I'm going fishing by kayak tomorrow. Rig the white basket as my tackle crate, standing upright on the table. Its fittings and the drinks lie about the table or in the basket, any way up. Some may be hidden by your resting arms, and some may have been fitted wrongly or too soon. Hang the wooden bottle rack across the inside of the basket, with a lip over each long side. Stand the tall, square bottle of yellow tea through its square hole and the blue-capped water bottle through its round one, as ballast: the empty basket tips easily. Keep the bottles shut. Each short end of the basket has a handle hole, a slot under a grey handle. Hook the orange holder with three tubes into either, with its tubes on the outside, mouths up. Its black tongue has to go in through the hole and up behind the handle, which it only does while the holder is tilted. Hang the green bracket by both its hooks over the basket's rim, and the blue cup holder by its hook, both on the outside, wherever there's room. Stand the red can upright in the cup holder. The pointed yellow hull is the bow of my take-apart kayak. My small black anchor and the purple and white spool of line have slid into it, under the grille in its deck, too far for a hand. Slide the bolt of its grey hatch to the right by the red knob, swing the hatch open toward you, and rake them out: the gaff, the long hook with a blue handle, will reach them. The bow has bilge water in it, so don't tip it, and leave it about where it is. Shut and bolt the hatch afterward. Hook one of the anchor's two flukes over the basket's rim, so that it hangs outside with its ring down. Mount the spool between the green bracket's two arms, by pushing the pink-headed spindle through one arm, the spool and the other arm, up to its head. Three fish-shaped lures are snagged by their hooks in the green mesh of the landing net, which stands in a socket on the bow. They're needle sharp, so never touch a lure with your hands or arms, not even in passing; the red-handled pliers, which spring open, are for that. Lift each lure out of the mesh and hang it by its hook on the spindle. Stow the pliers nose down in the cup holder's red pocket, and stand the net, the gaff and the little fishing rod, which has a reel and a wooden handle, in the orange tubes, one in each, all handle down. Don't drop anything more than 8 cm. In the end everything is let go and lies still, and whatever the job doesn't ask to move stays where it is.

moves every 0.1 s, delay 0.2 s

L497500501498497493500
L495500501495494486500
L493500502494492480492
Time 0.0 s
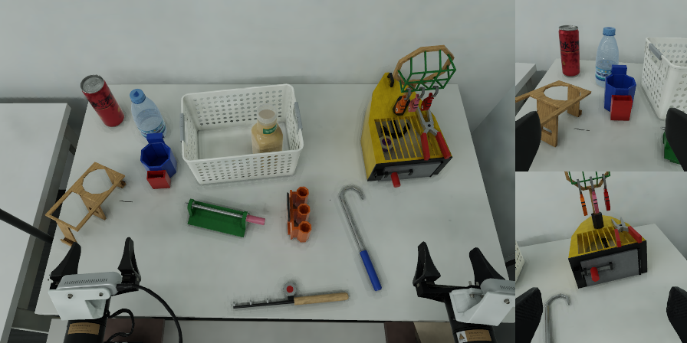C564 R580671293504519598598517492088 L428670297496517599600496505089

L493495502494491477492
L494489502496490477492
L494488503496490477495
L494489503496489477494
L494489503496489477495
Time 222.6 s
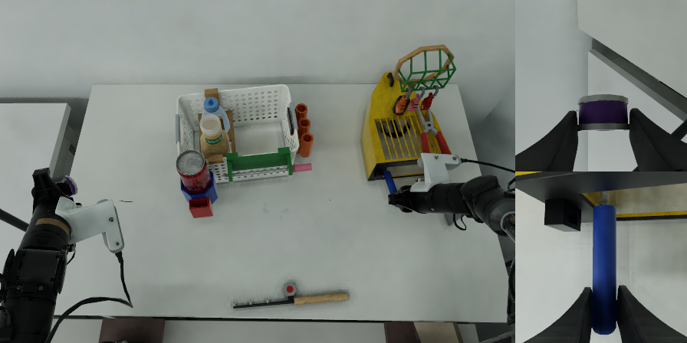C564 R572705331467587536594531512015 L412655317470559575504579439036

R507488512506502496490 L498487514508500499490
R507488512506503496490 L498487514507500499490
R507488512506503496490 L498487514507500498490
R506488511506502497490 L500487514508501498490
R506489510506502497490 L502487515508502499490
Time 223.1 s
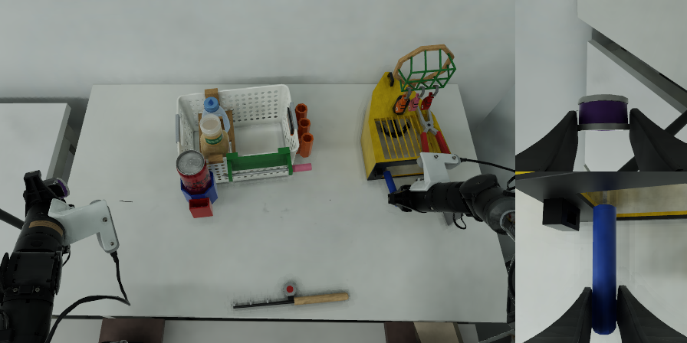C564 R572706331467588535595530512015 L409655316467558574506580440036

R506490509505502497490 L504487517507503499490
R505492507504501498490 L505487518507503499490
L505487518507503499490
R498503495 L505487518507503499490
R498503495 L504488516507502499490
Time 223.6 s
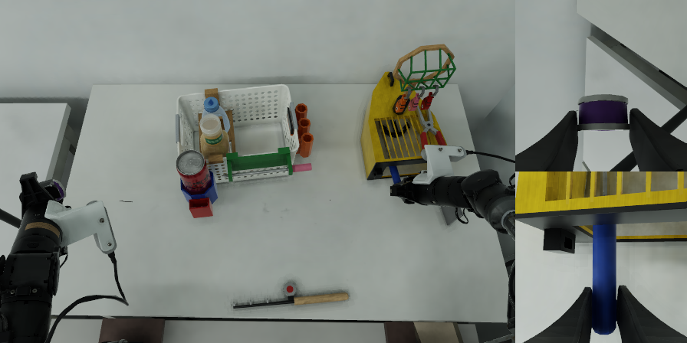C564 R574702335471586542596527511015 L408655315466558574507580440036

R498503495 L503490513506502499490
R499503496 L503493508504501499490
R499503496 L502496504
R499502497 L501498502
R499501498
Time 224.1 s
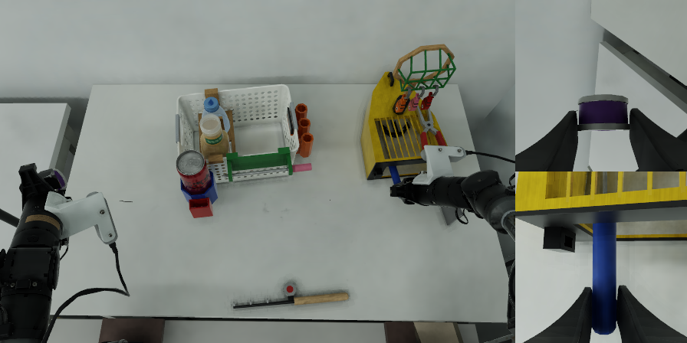C564 R574702335471586541596527511015 L409652319468554578508583445036

hold
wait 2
R499503500498500501490
R499505501496501501490
R499507502495501501490
R500507503495501501490
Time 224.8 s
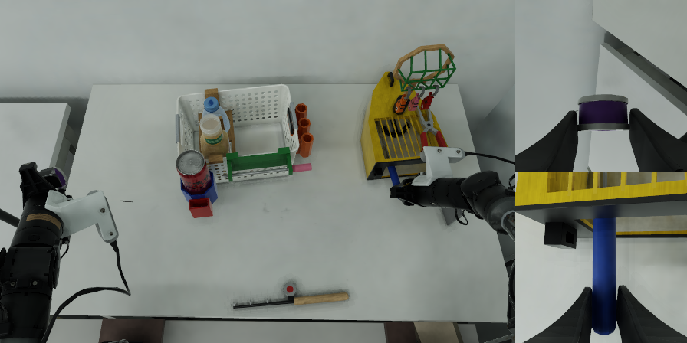C564 R574703334471587540596527512015 L409652320468554578508583445036

R500507504495501501490
R499507505494501502490
R499505504496501501490
R500502503
R501501501
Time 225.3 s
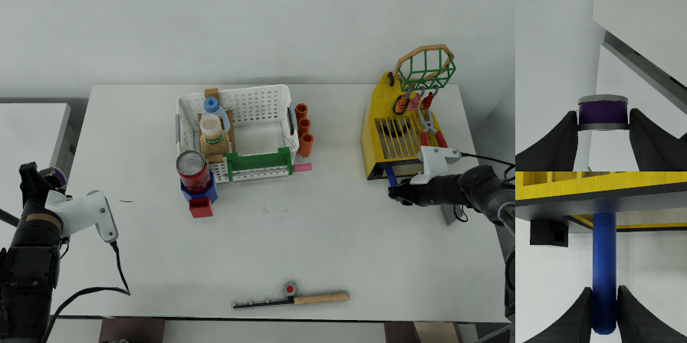C564 R574706334469589534595529509015 L409652320468554578508583445036

R501501499
R501501497
R501501496
R501502494499500500490
R502502494
R502502493
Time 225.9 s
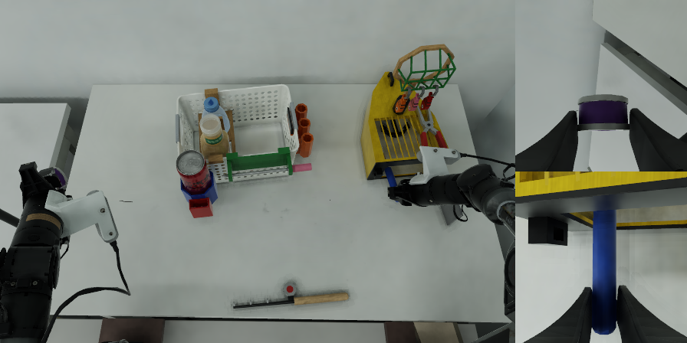C564 R573706334469589533595529509015 L409652320468554578508583445036

R502502492498501500490
R503503492
R503503491
R503503490
R503504489
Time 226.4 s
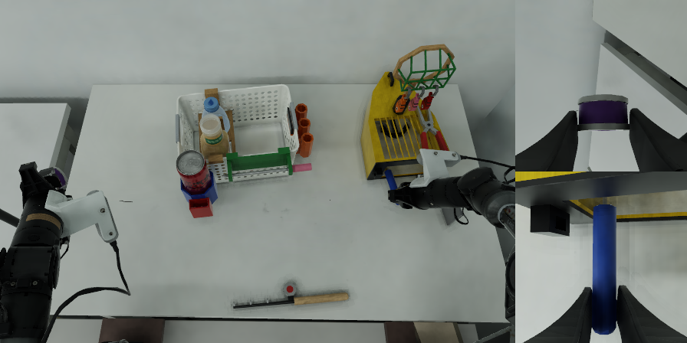C564 R573706332469589533595529509015 L409652320468554578508583445036

R502504490
R502505490
R502505490
R503505490
R503505489
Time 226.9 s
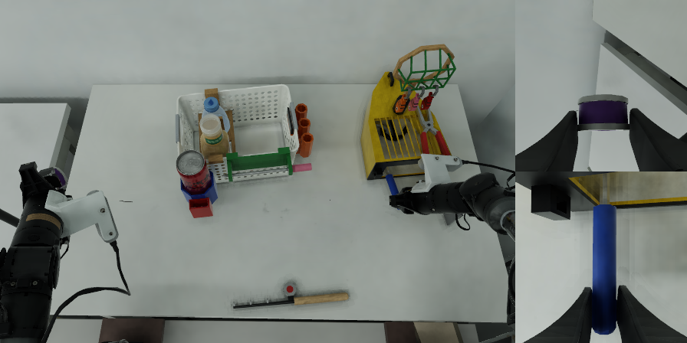C564 R574706329469590532595529510015 L409652320468554578508583445036

R503505490
R502505490
R502505490
R503506489
R503506489
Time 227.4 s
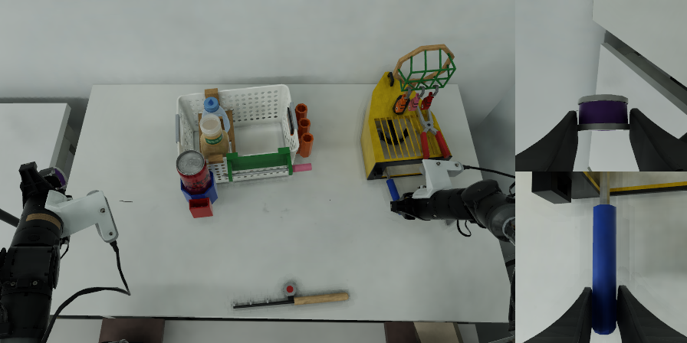C564 R574706326469589533595529510015 L409652320468554578508583445036

R503506489
R503506489497501501490
R502506489497501501490
R502506489497502501490
R501506488497502501490
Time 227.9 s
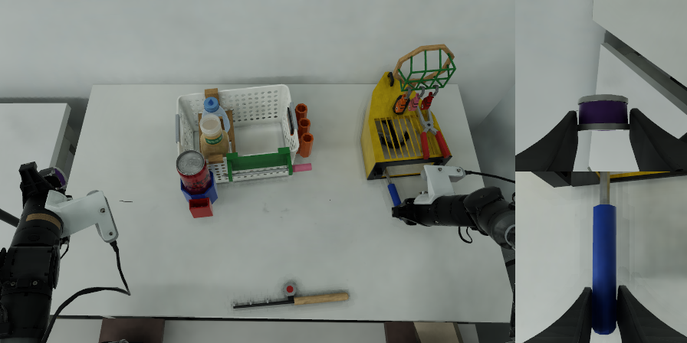C564 R574707323470589533595529510015 L409652320468554578508583445036

R501506488497502501490
R501506490497502501490
R502506492497502501490
R501506494497502501490
R501506495497502501490
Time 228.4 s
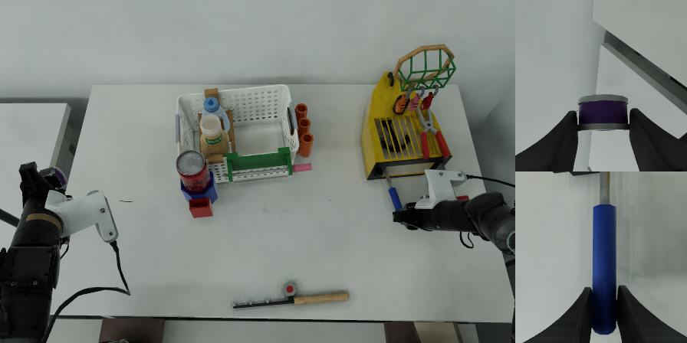C564 R574707321470590533595529510015 L409652320468554578508583445036

R501506495497502501490
R501506495497502501490
R501506495498502501490
R501506496498502501490
R500505496
R500504497
R500503498
R500502499
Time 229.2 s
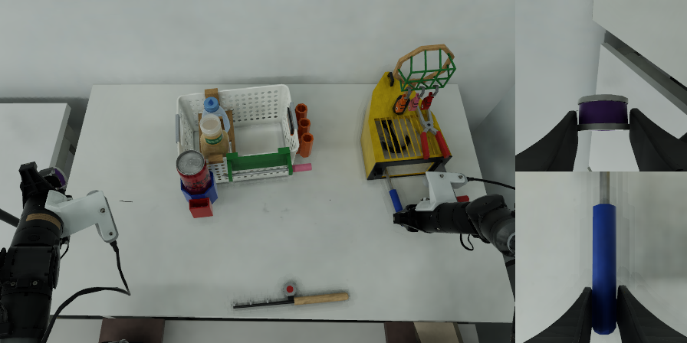C564 R574707320470590532595529510015 L409652320468554578508583445036

hold
hold
hold
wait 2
R501500497
R501500494
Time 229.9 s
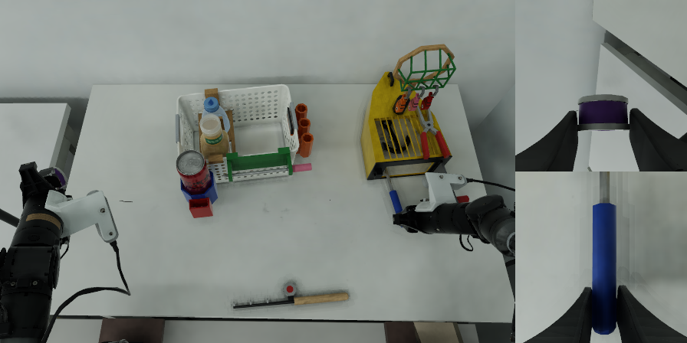C564 R574708320469590532595529509015 L409652320468554578508583445036

R501500491
R500499491
R500498491
R500497492
R500497492
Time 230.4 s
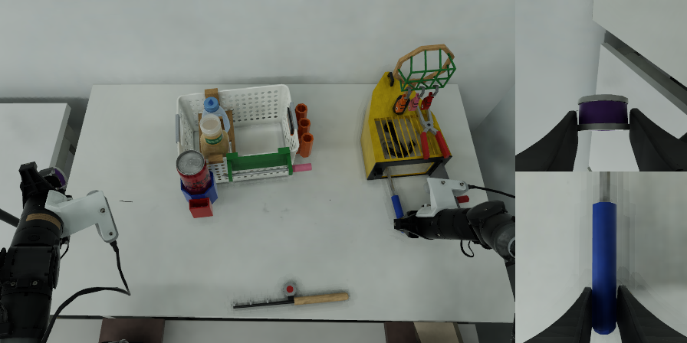C564 R575709316469590530595530506015 L409652320468554578508583445036

R500496493502497499490
R499496493502497499490
R499496493502497499490
R499496492502497499490
R499496492502496499490
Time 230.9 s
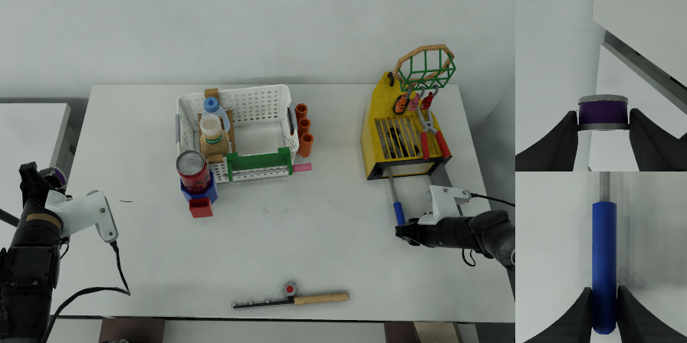C564 R575709312470590530595531504015 L409652320468554578508583445036

R499497492502496499490
R499496492502496499490
R499496492502496499490
R499497492502495499490
R498497492502495499490
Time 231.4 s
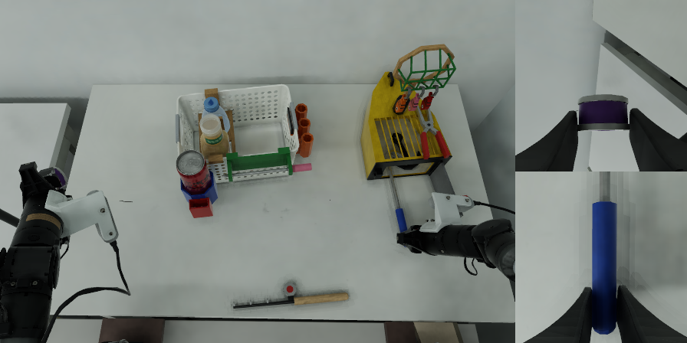C564 R575709308470591530595531502015 L409652320468554578508583445036

R498497491502495499490
R497497491502495499490
R497497491501495499490
R497497491501495499490
R497497490501495499490
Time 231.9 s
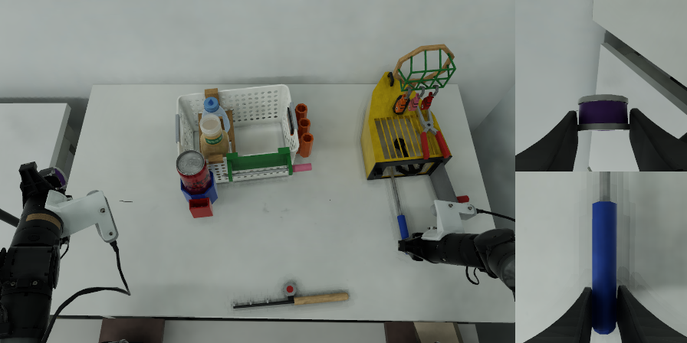C564 R575709304471591530595530501015 L409652320468554578508583445036

R496497490501496500490
R496497490501496500490
R496497490501496500490
R496497490501496500490
R496497490501496500490
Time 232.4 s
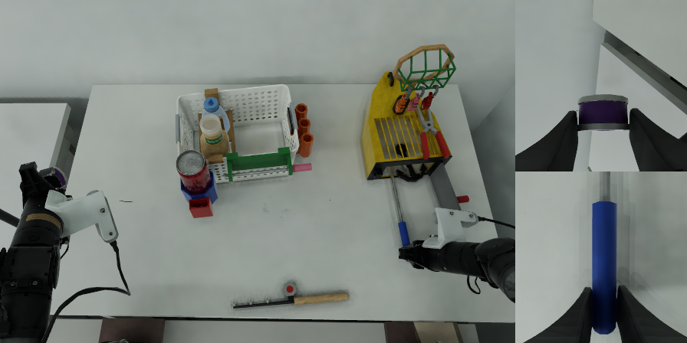C564 R575709301471591530595530500015 L409652320468554578508583445036

R496498488500496500490
R495499487499496501490
R495500486499497501490
R494500486
R495498488
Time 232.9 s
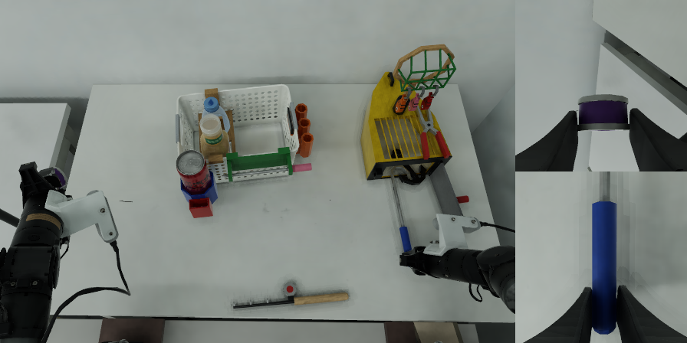C564 R575709297472591531596529501015 L409652320468554578508583445036

R496497492500497499490
R495497492501497499490
R494497493501497499490
R493497493501496499490
R492497494500496499490
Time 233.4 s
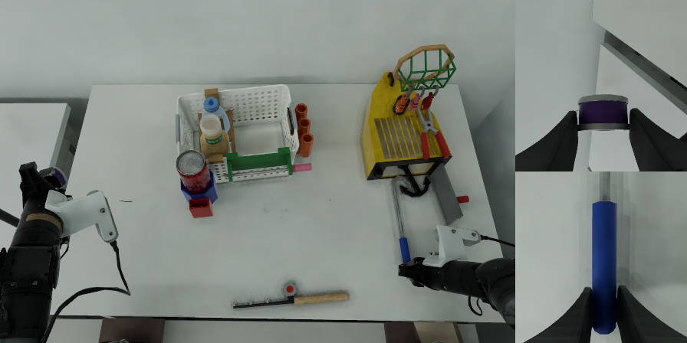C564 R574709292472591530595530496015 L409652320468554578508583445036

R492498495500496499490
R491498495501496499490
R490498495501497499490
R490499495501497498490
R491499496500497498490
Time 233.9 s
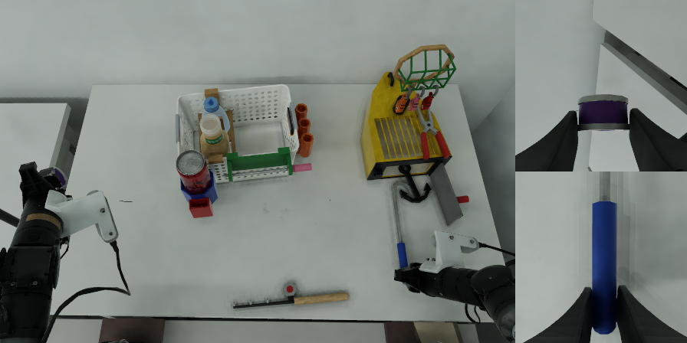C564 R571709289473591530595531493015 L409652320468554578508583445036

R492499497500497498490
R492499496500497498490
R492499496500497498490
R492499496501497498490
R491500496501497498490
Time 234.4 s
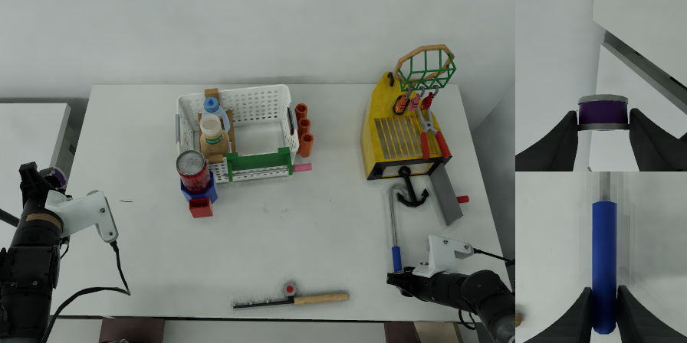C564 R567708287474592530595531489015 L409652320468554578508583445036

R491500497500497497490
R494500499500496497490
R494500499501496498490
R493499498501496498490
R494499499501496498490
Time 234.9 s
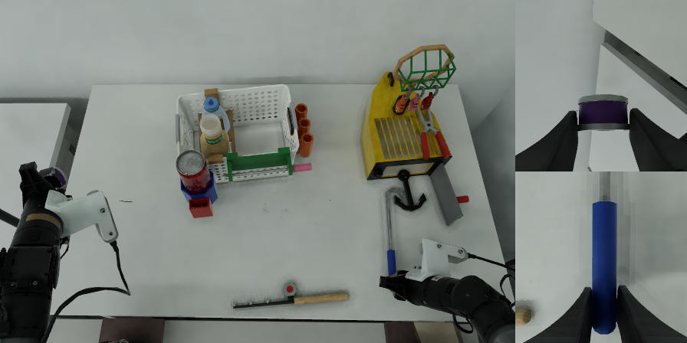C564 R564708285475592530595530487015 L409652320468554578508583445036

R497500500501496498490
R499500501501495498490
R499500501501495498490
R499500501501495498490
R499500501501495498490
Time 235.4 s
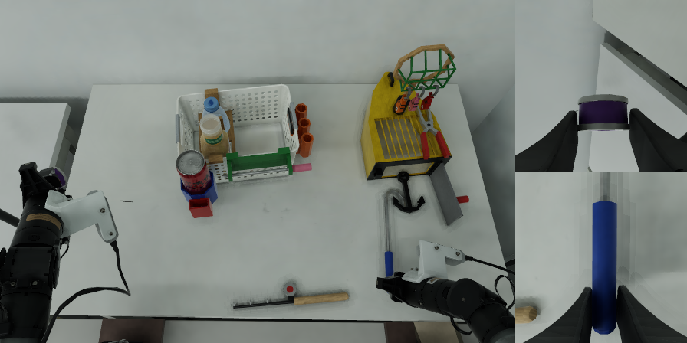C564 R563708285475592530594530486015 L409652320468554578508583445036

R496500500500496498490
R494500500500498498490
R493499501
R493498502
R492498501500502500490
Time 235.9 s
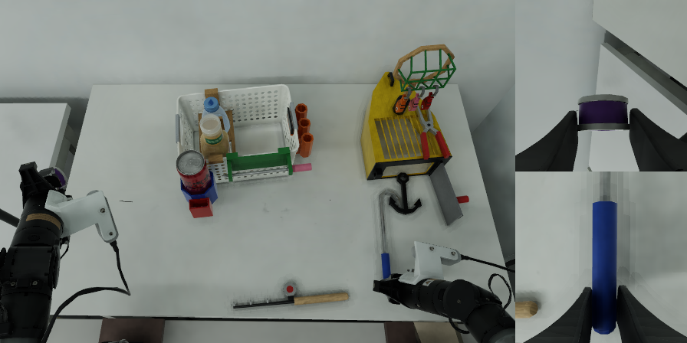C564 R561708284476593528595528489015 L409652320468554578508583445036

R491498501
R491497501500502499490
R491497502
R492497503
R492497504501502500490
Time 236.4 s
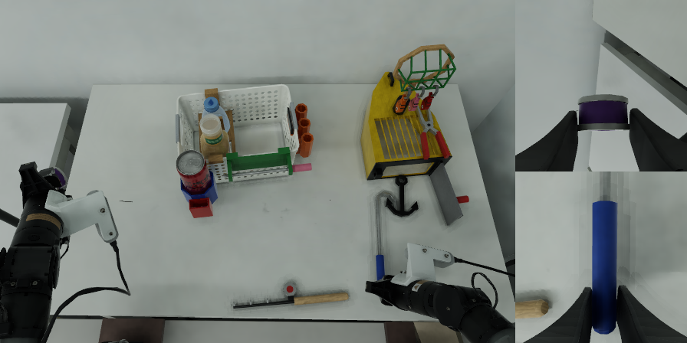C564 R558708283477593527595527487015 L409652320468554578508583445036

R491496504
R491496505502502500490
R491496505502502500490
R490496506502502500490
R489495507502502500490
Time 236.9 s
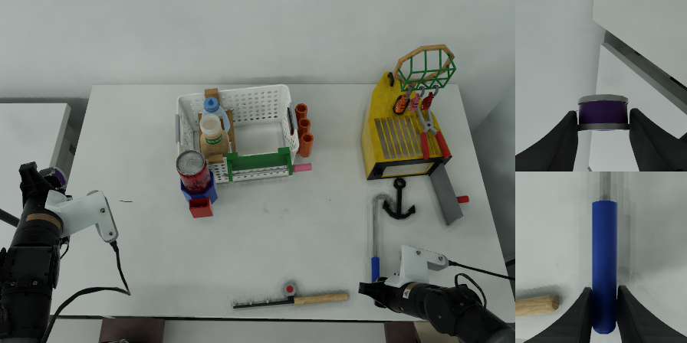C564 R555708282478594527595527484015 L409652320468554578508583445036

R489495508502502500490
R488495508503502500490
R488495507503502500490
R487495507503502501490
R486495508503502501490
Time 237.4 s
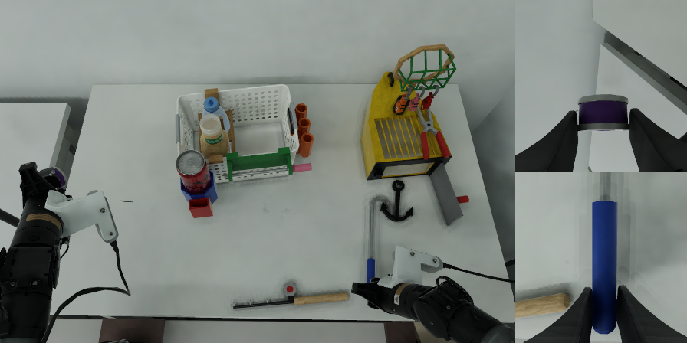C564 R552708281480595526595525481015 L409652320468554578508583445036

R485495508503501501490
R484494508503501502490
R483494508503501502490
R481494508503501502490
R480494507
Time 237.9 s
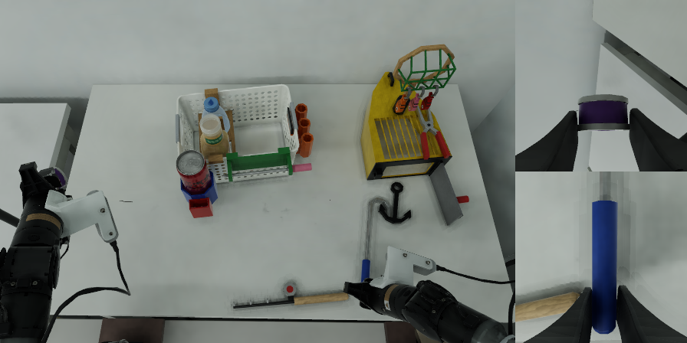C564 R549708281483595526594523477015 L409652320468554578508583445036

R479494507502500501490
R479494507502500501490
R478493508503500502490
R478493508503500502490
R477493507503500502490
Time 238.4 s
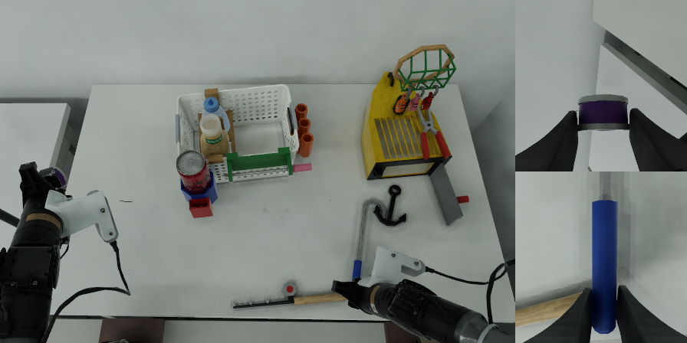C564 R544708281485596524594521473015 L409652320468554578508583445036

R477492507503499502490
R477492507503499503490
R476491508503499503490
R476491508503499503490
R476491507503499503490
